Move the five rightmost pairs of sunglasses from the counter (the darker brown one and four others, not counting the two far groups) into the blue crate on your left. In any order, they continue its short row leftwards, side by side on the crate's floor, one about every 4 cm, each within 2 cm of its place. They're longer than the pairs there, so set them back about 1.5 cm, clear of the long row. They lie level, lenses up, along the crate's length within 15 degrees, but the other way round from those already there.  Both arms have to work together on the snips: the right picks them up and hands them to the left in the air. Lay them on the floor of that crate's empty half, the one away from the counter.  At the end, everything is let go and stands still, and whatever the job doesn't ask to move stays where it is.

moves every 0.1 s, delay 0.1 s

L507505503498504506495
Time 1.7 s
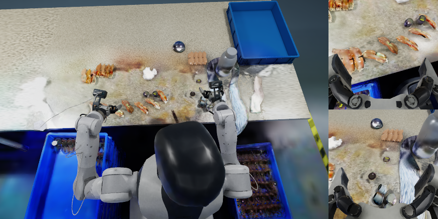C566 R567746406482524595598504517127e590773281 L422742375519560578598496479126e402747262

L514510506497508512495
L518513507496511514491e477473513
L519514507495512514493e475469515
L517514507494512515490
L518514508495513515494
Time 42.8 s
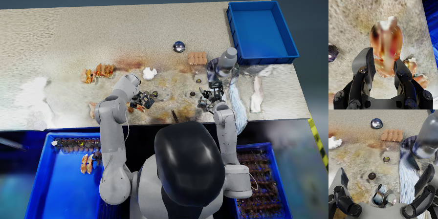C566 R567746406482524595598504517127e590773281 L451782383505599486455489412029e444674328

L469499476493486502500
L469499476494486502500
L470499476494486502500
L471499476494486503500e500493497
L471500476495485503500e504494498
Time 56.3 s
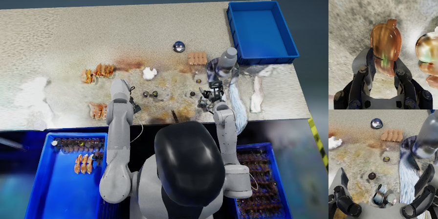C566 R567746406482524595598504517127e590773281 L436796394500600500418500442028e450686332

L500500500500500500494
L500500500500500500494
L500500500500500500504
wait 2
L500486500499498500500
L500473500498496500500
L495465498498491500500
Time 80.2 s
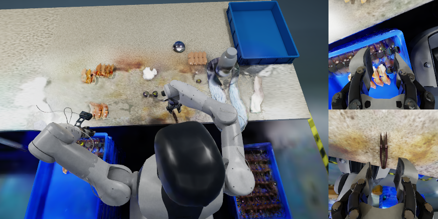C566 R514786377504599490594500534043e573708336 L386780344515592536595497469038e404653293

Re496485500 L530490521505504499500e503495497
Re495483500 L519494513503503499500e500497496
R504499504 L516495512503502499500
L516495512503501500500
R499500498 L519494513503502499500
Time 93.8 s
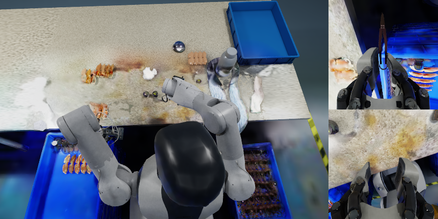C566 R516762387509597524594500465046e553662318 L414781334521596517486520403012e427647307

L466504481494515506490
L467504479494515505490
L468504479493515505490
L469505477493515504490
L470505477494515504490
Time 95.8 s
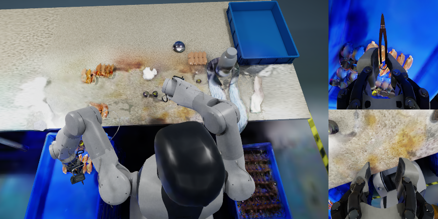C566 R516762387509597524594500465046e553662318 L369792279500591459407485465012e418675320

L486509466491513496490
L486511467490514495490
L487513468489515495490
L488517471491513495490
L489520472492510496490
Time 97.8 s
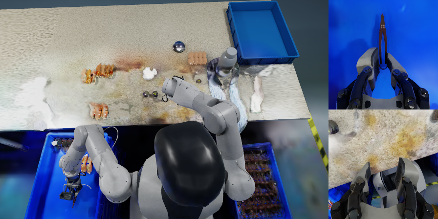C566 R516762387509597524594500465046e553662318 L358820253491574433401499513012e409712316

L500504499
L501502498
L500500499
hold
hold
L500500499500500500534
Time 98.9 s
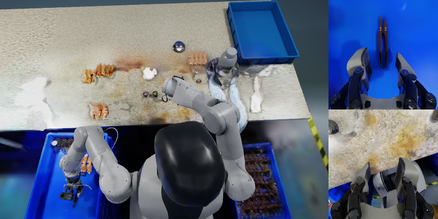C566 R516762387509597524594500465046e553662318 L358821252491574433401500513045e409712316

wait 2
L500489500
L500479500
L500464503
L501456506
L500451509
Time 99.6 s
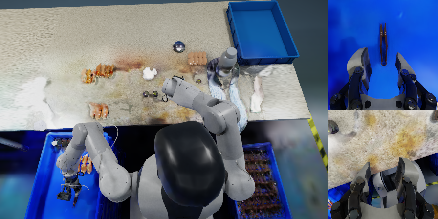C566 R516762387509597524594500465046e553662318 L358811252491574433401501514045e410705318

L500450509
L500456508
L500463506
L500480503
L500493502
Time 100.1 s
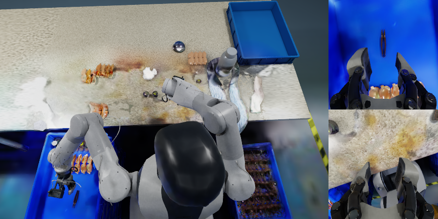C566 R516762387509597524594500465046e553662318 L358790256491574433401500514045e415689322

hold
hold
hold
hold
hold
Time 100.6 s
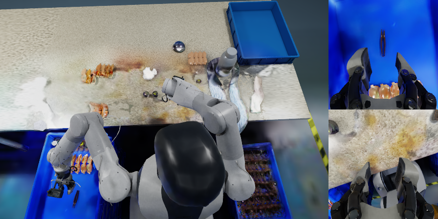C566 R516762387509597524594500465046e553662318 L358790256491574433401500514045e415688322

hold
hold
hold
hold
hold
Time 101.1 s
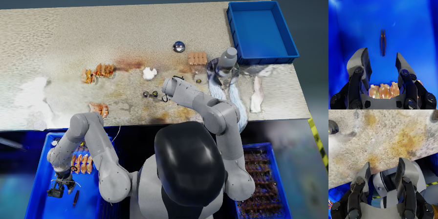C566 R516762387509597524594500465046e553662318 L358790256491574433401500514045e415688322

hold
hold
hold
hold
hold
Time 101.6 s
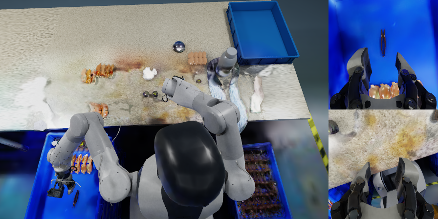C566 R516762387509597524594500465046e553662318 L358790256491574433401500514045e415688322

done
